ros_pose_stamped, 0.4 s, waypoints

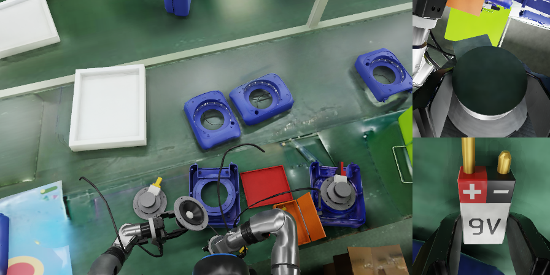R 179 0 21, 15 8 -99, -50 87 0, 31. L 242 96 134, 20 -97 -13, 94 23 -26, 52. Camera 47 34 1167, 42 -2 -91, -6 -100 0
right_pose: {position: {x: 0.1788, y: 0.0001, z: 0.0208}, orientation: {x: -0.256, y: 0.963, z: 0.019, w: 0.081}}
right_gripper: {position: 0.0309}
left_pose: {position: {x: 0.2425, y: 0.0958, z: 0.1343}, orientation: {x: 0.392, y: 0.643, z: -0.479, w: 0.451}}
left_gripper: {position: 0.0519}

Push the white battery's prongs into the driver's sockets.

right_pose: {position: {x: 0.1776, y: 0.0000, z: 0.0182}, orientation: {x: -0.257, y: 0.963, z: 0.018, w: 0.082}}
right_gripper: {position: 0.0000}
left_pose: {position: {x: 0.2424, y: 0.0958, z: 0.1344}, orientation: {x: 0.392, y: 0.643, z: -0.480, w: 0.451}}
left_gripper: {position: 0.0113}
